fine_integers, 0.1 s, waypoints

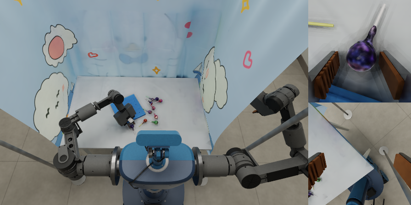R 300 -494 382, 30 1 -95, -67 -71 -22, 68. L 346 163 21, -30 -33 -89, -73 68 0, 40. Camera -174 26 1229, 50 -2 -86, 0 -100 2
29979,-49409,38156,-27601,11413,-4223,6800,34636,16346,2149,10819,-24801,2617,3992

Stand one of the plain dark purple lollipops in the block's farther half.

29985,-49404,38156,-27600,11411,-4224,6800,34556,16371,2098,10356,-23369,3342,4055
